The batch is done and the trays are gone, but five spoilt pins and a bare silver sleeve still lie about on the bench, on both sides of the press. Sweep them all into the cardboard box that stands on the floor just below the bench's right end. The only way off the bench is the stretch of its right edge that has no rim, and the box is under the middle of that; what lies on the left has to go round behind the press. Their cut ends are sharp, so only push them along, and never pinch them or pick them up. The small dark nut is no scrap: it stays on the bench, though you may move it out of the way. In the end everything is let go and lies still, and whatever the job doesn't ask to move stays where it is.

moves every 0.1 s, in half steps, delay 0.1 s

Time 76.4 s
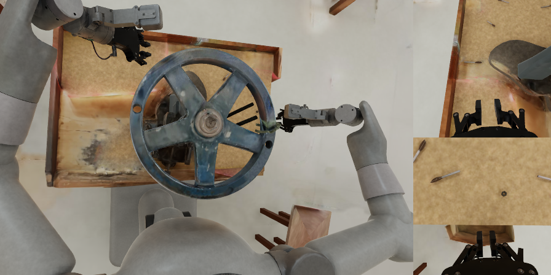C574 R626711273453588502506501600010e652621199 L508676318565575506509500400020e434637243

R503478508
hold
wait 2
R481502494499488496500e499498506
R433514478501458492500e495494523
R380522457504424487500e489486542
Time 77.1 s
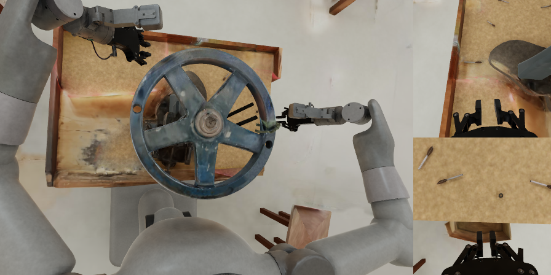C574 R624707272455589499499500600010e652619198 L508676318565575506509500400020e434637243

R359520435508402485500e484478552
R371512422508398487500e480472553
R404506425505414489500e481472545
R445500448503444494500e486480530
R477498479502476498500e494490513
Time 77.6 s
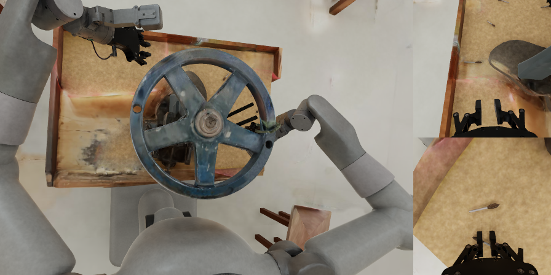C574 R597712255477594476429500571010e649614208 L508676318565575506509500400020e434637243

R494498497
hold
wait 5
R491502491500500500508
R484504484500500500508
R481504478500500500505
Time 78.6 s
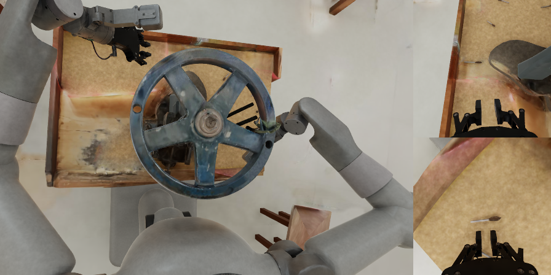C574 R594712252479595476425501566015e648613210 L508676318565575506509500400020e434637243

R483504476
R483504476
R481506478
R483506480
R488510481
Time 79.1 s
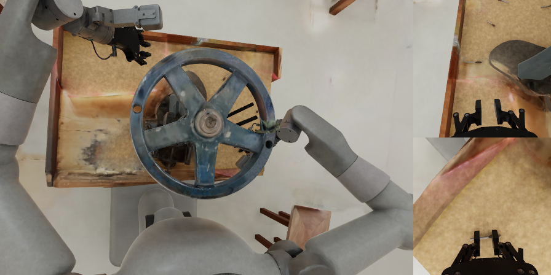C574 R589713247480595476425500566018e649614209 L508676318565575506509500400020e434637243

R488516483
R495514489
R499510496
R509506509502500498500
R518504516
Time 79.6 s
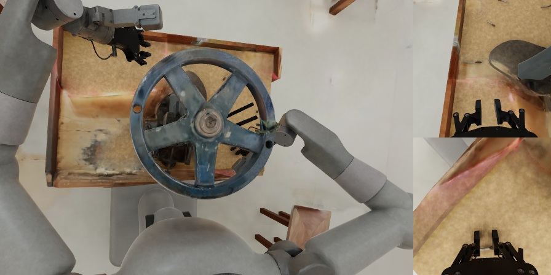C574 R587715246480595476425500566018e649614209 L508676318565575506509500400020e434637243

R521502520504500498500
R523502521
R523500523503500496500
R523500523503502496500
R521500524503500496500
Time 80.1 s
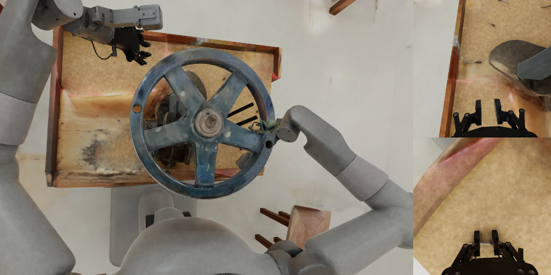C574 R592716250482596479424500565018e649614209 L508676318565575506509500400020e434637243

R521500522
R521500522500512500500
R521500522498522502500
R521500522497526504500
R514502512496516502500
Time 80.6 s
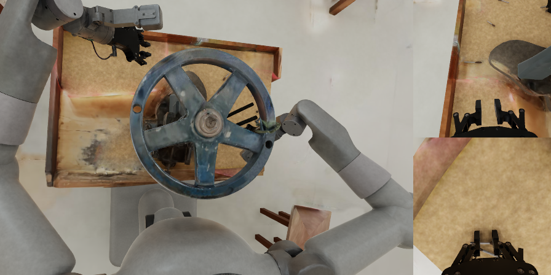C574 R597716256480596481431500572018e648614209 L508676318565575506509500400020e434637243

R516502512500502500500
R520502514502494498500
R524502517503494496500
R522500517501494496500
R525500519502494498500
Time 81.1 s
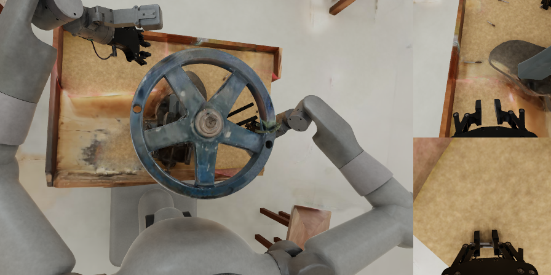C574 R601716260481596482431500572018e648614210 L508676318565575506509500400020e434637243

R523502521504492498500
R521502522503492496500
R519500520500504500500
R521500520498516502500
R523502519496522502500
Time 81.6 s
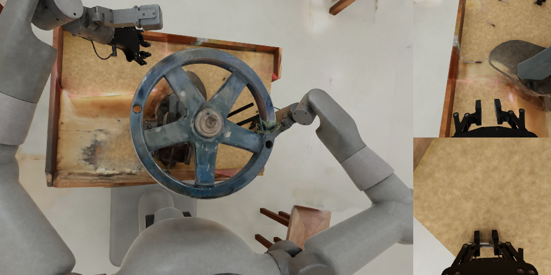C574 R607716265483597483430500571018e647614212 L508676318565575506509500400020e434637243

R518502516496520502500
R518502514496518502500
R513500510495524507500
R513502508495530507500
R515502506495534507500
